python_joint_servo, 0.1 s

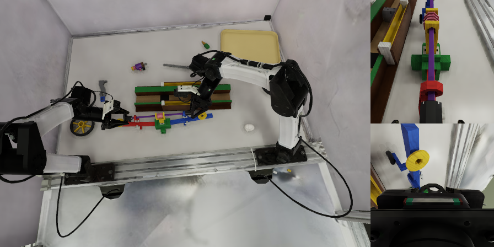R joints 45 116 89 -62 -43 -34, 193 -47 118, -47 50 -73, -83 2 56, 45. L joints -7 82 35 -36 62 79, 197 228 110, -4 -89 -46, -100 2 4, 46. Camera -145 5 885, 36 -2 -93, -9 -100 -2
right.servo_j([0.782, 2.023, 1.561, -1.085, -0.753, -0.595])
right.gripper.move(0.045)
left.servo_j([-0.120, 1.432, 0.618, -0.627, 1.090, 1.373])
left.gripper.move(0.046)

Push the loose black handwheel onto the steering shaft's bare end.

right.servo_j([0.782, 2.023, 1.561, -1.085, -0.753, -0.597])
right.gripper.move(0.001)
left.servo_j([-0.130, 1.428, 0.615, -0.621, 1.076, 1.371])
left.gripper.move(0.035)
